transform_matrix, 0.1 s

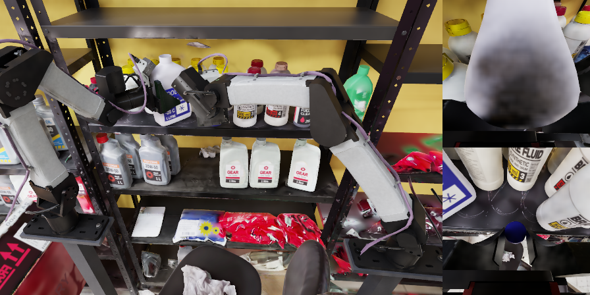R 343 60 36, 88 1 -47, 9 -99 14, 41. L 397 213 78, 73 -69 -1, -69 -73 1, 59. Camera -381 -48 460, 80 10 -59, 12 -99 -1
right matrix: 0.459 0.088 0.884 0.343 0.161 -0.987 0.014 0.060 0.873 0.136 -0.467 0.036; gripper: 0.041
left matrix: 0.014 -0.685 0.728 0.397 -0.004 -0.728 -0.685 0.213 1.000 0.006 -0.013 0.078; gripper: 0.059

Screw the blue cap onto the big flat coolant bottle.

right matrix: 0.457 0.279 0.844 0.311 0.236 -0.954 0.187 0.072 0.857 0.114 -0.502 0.084; gripper: 0.000
left matrix: -0.077 -0.683 0.726 0.398 0.015 -0.729 -0.685 0.212 0.997 -0.042 0.067 0.108; gripper: 0.018
